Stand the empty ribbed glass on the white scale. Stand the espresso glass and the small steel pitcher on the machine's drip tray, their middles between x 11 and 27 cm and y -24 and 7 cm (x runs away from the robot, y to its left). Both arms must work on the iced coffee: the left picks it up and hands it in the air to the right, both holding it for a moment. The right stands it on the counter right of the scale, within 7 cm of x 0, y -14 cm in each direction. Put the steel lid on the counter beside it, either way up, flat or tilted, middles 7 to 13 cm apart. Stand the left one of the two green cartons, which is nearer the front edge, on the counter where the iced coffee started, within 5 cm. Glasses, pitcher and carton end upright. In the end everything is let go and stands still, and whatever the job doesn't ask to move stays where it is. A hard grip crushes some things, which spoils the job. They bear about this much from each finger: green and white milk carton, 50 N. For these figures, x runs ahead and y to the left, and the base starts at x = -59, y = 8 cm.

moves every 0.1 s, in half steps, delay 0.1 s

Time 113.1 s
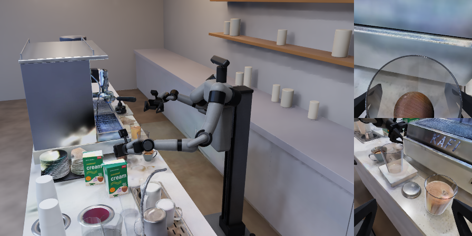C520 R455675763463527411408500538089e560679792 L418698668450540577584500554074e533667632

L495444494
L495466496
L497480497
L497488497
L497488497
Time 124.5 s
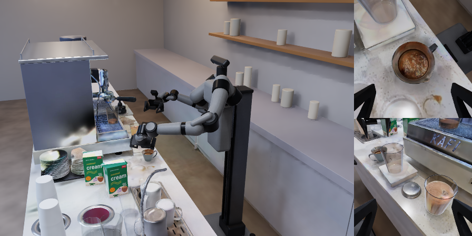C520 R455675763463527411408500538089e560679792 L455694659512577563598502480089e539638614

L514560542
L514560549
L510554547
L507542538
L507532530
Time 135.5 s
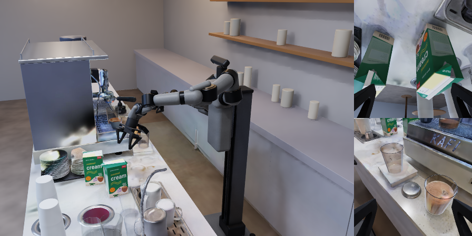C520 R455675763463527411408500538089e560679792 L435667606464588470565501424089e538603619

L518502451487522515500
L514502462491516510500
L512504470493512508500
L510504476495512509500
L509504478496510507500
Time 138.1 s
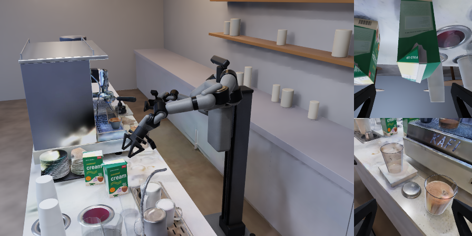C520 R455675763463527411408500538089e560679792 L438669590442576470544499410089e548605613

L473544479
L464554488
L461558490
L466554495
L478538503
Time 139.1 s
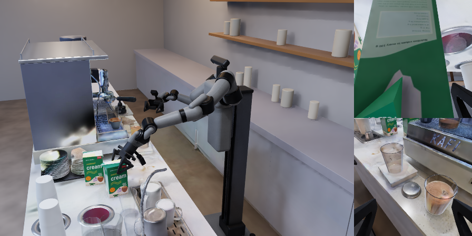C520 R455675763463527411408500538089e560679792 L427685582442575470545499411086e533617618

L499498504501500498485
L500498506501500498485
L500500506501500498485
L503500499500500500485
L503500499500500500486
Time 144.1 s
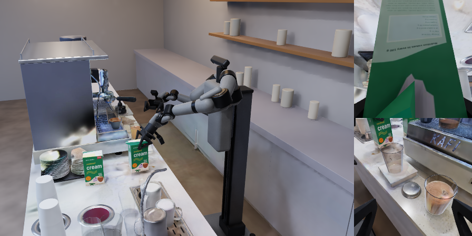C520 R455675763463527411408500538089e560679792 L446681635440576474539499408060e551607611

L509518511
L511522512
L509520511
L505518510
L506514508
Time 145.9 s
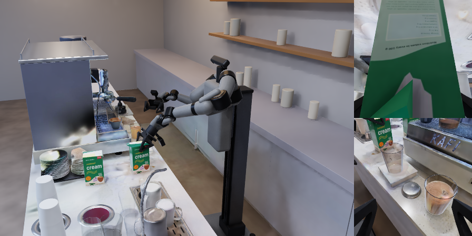C520 R455675763463527411408500538089e560679792 L447685638440576474539500408085e550609611

L501500496501500498505
hold
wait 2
L513482504
L524466510
L534446513
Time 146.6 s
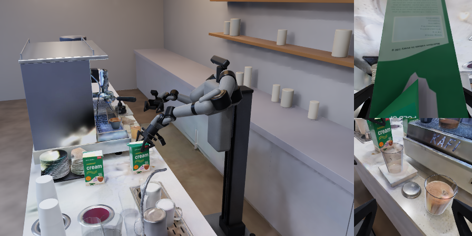C520 R455675763463527411408500538089e560679792 L449682640440576475538500408089e552607611

L537438510
L543426511
L546418513
L536428507
L522444503
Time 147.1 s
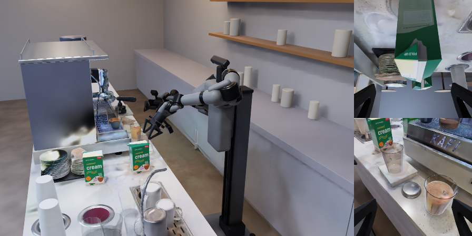C520 R455675763463527411408500538089e560679792 L460665645440576475538500407089e561598611

L511470499e518492497
L505488497e508502496
hold
L503502497
hold
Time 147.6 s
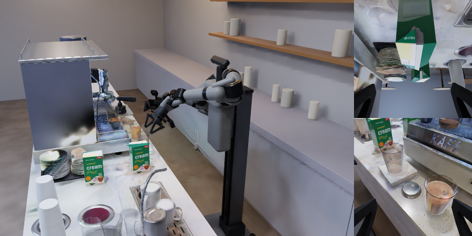C520 R455675763463527411408500538089e560679792 L460661645440576475539500408089e565596611

hold
hold
hold
hold
hold
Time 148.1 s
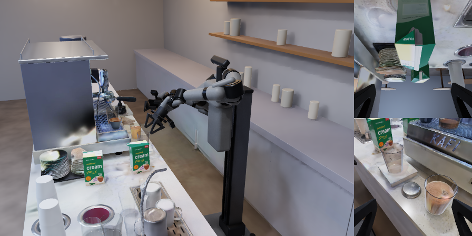C520 R455675763463527411408500538089e560679792 L461661644440576474539500408089e565596611

hold
hold
hold
hold
hold
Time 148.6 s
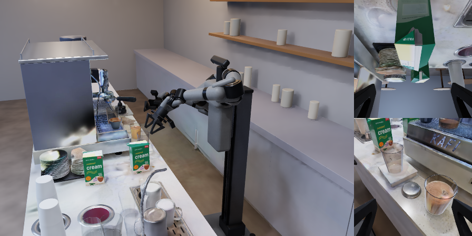C520 R455675763463527411408500538089e560679792 L461661644440576474539500408089e565596611

hold
hold
hold
hold
hold
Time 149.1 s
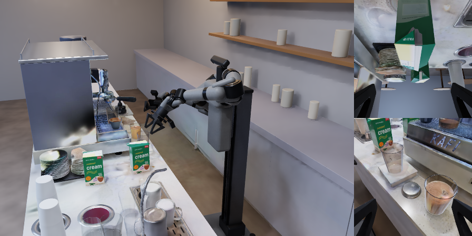C520 R455675763463527411408500538089e560679792 L461661644440576474539500408089e565596611

done
